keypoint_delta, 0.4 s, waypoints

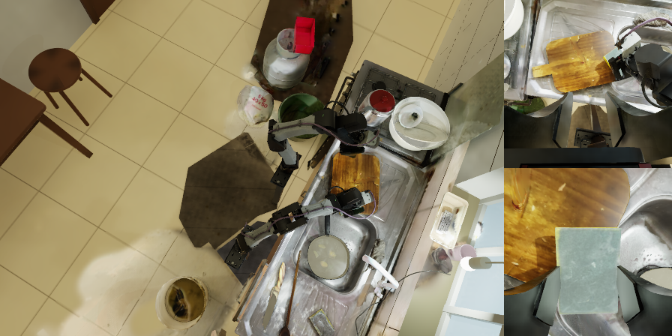R 481 1553 341, 66 72 19, 27 1 -96, 69. L 425 1223 493, 71 65 -25, -34 1 -94, 44. Camera 1638, 0 95 32, 100 0 0

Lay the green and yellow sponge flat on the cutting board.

R531499547492502484484502568 L500499501501501502499500494
